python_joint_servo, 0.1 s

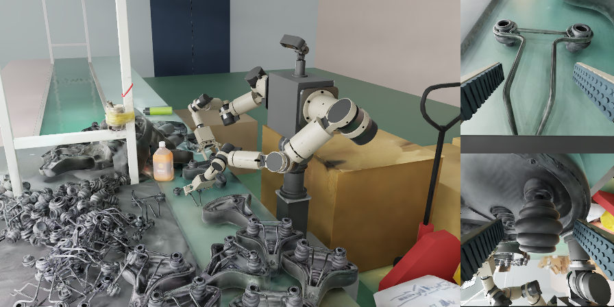R joints 141 -50 41 90 98 -84 -65, 311 -315 92, -16 65 -74, -97 -24 0, 76. L joints -128 -114 146 -41 -45 41 39, 489 -72 33, 16 -71 -69, -98 -19 -3, 76. Camera 948 1674 884, -32 -88 -34, -94 34 0
right.servo_j([2.453, -0.879, 0.707, 1.579, 1.717, -1.463, -1.135])
right.gripper.move(0.076)
left.servo_j([-2.230, -1.992, 2.546, -0.713, -0.790, 0.708, 0.682])
left.gripper.move(0.076)

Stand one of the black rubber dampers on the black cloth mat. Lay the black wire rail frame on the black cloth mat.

right.servo_j([2.445, -0.885, 0.702, 1.573, 1.709, -1.454, -1.146])
right.gripper.move(0.073)
left.servo_j([-2.188, -1.972, 2.583, -0.782, -0.741, 0.709, 0.617])
left.gripper.move(0.072)
